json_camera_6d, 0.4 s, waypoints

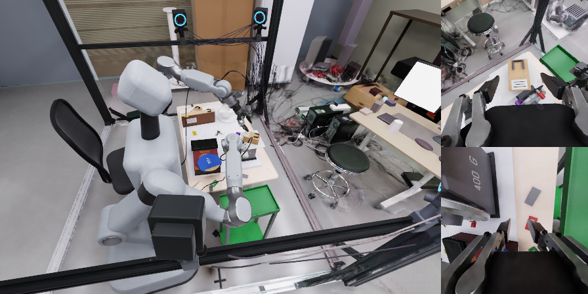R 99 118 1283, 9 50 86, 16 85 -51, 39. L 184 -125 1266, 56 71 44, -33 67 -67, 84. Camera 1070, 1 -71 -71
{"right": {"position": [0.099, 0.118, 1.283], "rotation": [0.983, -0.185, 0.006, 0.163, 0.847, -0.506], "gripper": 0.039}, "left": {"position": [0.184, -0.125, 1.266], "rotation": [0.762, -0.228, -0.606, -0.329, 0.670, -0.665], "gripper": 0.084}}

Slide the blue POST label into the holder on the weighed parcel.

{"right": {"position": [0.163, 0.167, 1.309], "rotation": [0.942, 0.058, -0.332, -0.278, 0.688, -0.670], "gripper": 0.043}, "left": {"position": [0.184, -0.125, 1.266], "rotation": [0.762, -0.229, -0.605, -0.328, 0.669, -0.667], "gripper": 0.084}}
